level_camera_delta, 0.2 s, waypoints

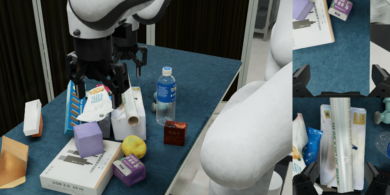R -66 508 1056, 0 100 1, 100 0 9, 66. L -104 393 686, 1 100 0, 88 -1 -47, 85. Camera 703, 0 49 87, 100 0 0

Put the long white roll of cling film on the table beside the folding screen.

R500503498499499500499
